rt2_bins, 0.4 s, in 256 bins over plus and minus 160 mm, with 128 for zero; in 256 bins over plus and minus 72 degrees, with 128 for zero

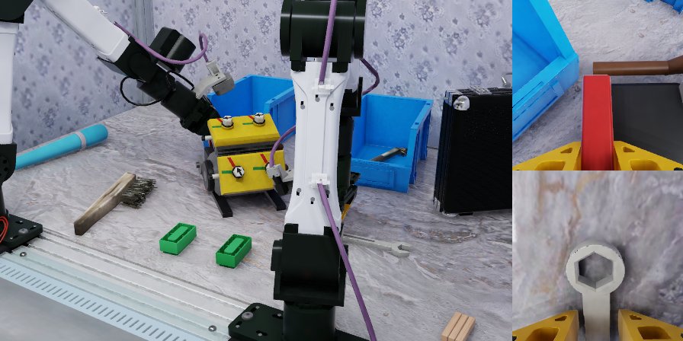R 276 -197 12, 0 2 -100, 100 9 0, 23. L 417 111 86, 55 -51 -65, -68 -73 0, 16. Camera -575 -594 513, 78 49 -39, 53 -85 -1

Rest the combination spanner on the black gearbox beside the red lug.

0 129 129 128 128 128 128 221 128 128 128 128 128 128 255
